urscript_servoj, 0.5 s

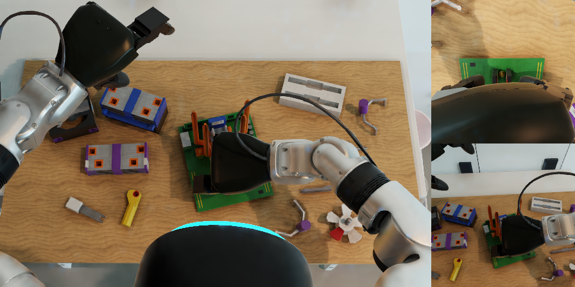R joints -52 -30 63 25 -64 -42 -13, 270 4 49, 0 1 -100, -31 95 1, 43, tips -31 57 136, -31 107 128, -56 40 57. L joints -53 69 -58 8 13 -12 21, 380 130 225, 41 -39 -82, 56 -60 57, 79, tips 11 38 133, 9 130 136, 43 42 57. Camera 0 0 859, 38 4 -92, 9 -100 -1
servoj([-0.8993, -0.5265, 1.0990, 0.4425, -1.1132, -0.7389, -0.2219]) # right
rq_move(139) # right
set_thumb([-0.031, 0.057, 0.136]) # right
set_index([-0.031, 0.107, 0.128]) # right
set_middle([-0.056, 0.040, 0.057]) # right
servoj([-0.9255, 1.1988, -1.0188, 0.1397, 0.2218, -0.2038, 0.3643]) # left
rq_move(43) # left
set_thumb([0.011, 0.038, 0.133]) # left
set_index([0.009, 0.130, 0.136]) # left
set_middle([0.043, 0.042, 0.057]) # left

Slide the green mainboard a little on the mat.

servoj([-0.8973, -0.4955, 1.1191, 0.4975, -1.1561, -0.7267, -0.2719]) # right
rq_move(123) # right
set_thumb([-0.031, 0.058, 0.136]) # right
set_index([-0.031, 0.106, 0.128]) # right
rq_move(32) # left
set_index([0.009, 0.129, 0.136]) # left
